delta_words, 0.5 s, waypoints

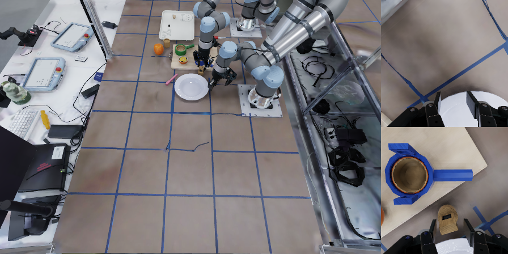R 106 928 962, -1 100 0, 82 0 -58, 44. L 167 915 785, -11 99 8, -59 0 -81, 42. Camera 1000, 3 88 48, 100 -3 0

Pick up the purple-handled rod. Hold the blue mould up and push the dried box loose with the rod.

R left 11 up 42 away 15 tipaway 0 close 1 L right 24 down 2 away 60 tipnear 2 ccw 21 tipright 5 open 1
